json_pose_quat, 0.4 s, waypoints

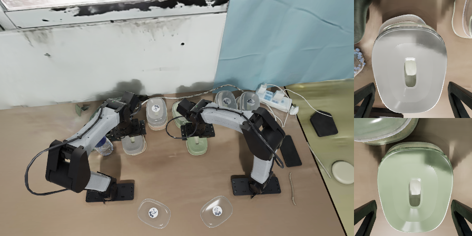R 227 -73 50, -1 0 -100, 8 -100 0, 97. L 224 219 101, 2 -1 -100, 18 -98 2, 97. Camera -151 24 973, 46 -1 -89, -4 -100 -1
{"right": {"position": [0.227, -0.073, 0.050], "rotation": [0.001, -0.999, -0.038, 0.003], "gripper": 0.097}, "left": {"position": [0.224, 0.219, 0.101], "rotation": [0.007, 0.996, 0.091, 0.009], "gripper": 0.097}}

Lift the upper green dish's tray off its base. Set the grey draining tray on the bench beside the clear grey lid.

{"right": {"position": [0.226, -0.075, 0.043], "rotation": [-0.010, -0.999, -0.038, 0.011], "gripper": 0.098}, "left": {"position": [0.223, 0.220, 0.093], "rotation": [0.000, 0.996, 0.088, -0.008], "gripper": 0.098}}
